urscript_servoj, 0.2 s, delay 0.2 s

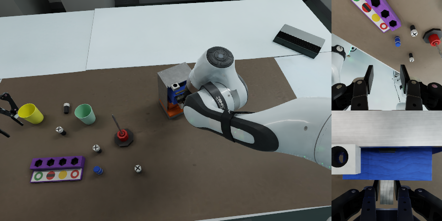R joints 44 5 -20 -120 1 143 5, 578 -136 156, 29 12 -95, 35 -94 -1, 29. L joints -24 -4 34 -103 -16 76 -36, 438 442 293, -33 -39 -86, 76 -65 0, 44. Camera 145 -5 810, 51 -5 -86, -10 -99 0
servoj([0.7660, 0.0873, -0.3488, -2.0956, 0.0133, 2.4985, 0.0826]) # right
rq_move(172) # right
servoj([-0.4223, -0.0639, 0.5906, -1.7913, -0.2784, 1.3251, -0.6348]) # left
rq_move(128) # left

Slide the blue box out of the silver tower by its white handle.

servoj([0.7682, 0.0816, -0.3490, -2.1034, 0.0037, 2.4962, 0.0907]) # right
rq_move(129) # left
